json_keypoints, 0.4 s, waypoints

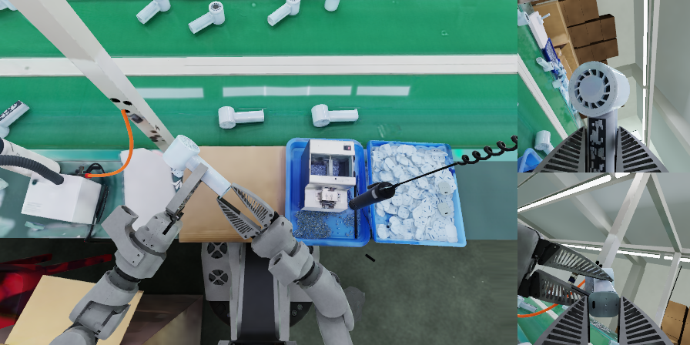R 310 62 255, 64 69 34, 57 -72 39, 36. L 357 123 277, 83 -55 8, -21 -17 96, 35. Camera 203 -10 792, 29 2 -96, 1 -100 -1
{"right": {"points": [233.8, -20.9, 214.2, 294.3, 82.2, 243.9, 326.3, 42.0, 265.8]}, "left": {"points": [257.9, 189.1, 267.6, 351.7, 118.0, 303.8, 363.1, 127.4, 250.6]}}

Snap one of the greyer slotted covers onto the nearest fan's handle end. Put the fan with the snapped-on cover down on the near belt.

{"right": {"points": [231.3, -23.8, 211.8, 287.5, 84.7, 237.9, 327.7, 35.0, 265.2]}, "left": {"points": [256.5, 187.0, 267.9, 351.1, 115.7, 294.9, 359.0, 122.4, 257.8]}}
